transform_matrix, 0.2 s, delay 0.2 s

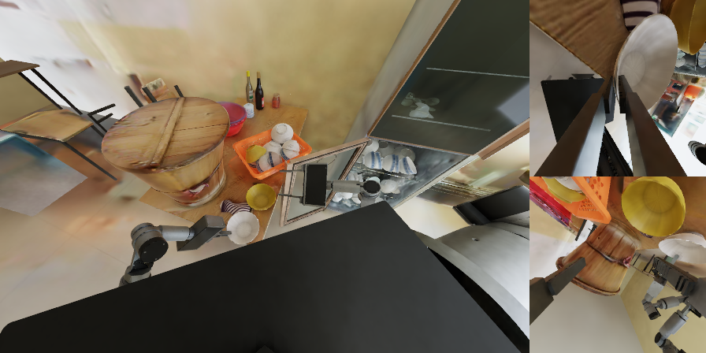R 455 -181 189, 54 79 -31, -78 33 -53, 91. L 365 88 51, 7 -54 -84, 12 -83 55, 7. Base. Head -16 54. Camera 142 -18 701, 57 -16 -80, -29 -96 -1
right matrix: 0.314 -0.784 0.535 0.455 -0.522 0.329 0.787 -0.181 -0.793 -0.527 -0.306 0.189; gripper: 0.091
left matrix: 0.990 0.123 0.070 0.365 0.142 -0.827 -0.545 0.088 -0.009 0.549 -0.836 0.051; gripper: 0.007
base: 0.000 0.000 0.000
head: -0.284 0.936

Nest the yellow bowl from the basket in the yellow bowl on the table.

right matrix: 0.459 -0.689 0.561 0.479 -0.646 0.175 0.743 -0.177 -0.610 -0.703 -0.365 0.212; gripper: 0.092
left matrix: 0.990 0.124 0.065 0.364 0.139 -0.825 -0.547 0.091 -0.015 0.551 -0.834 0.058; gripper: 0.026
head: -0.283 0.934
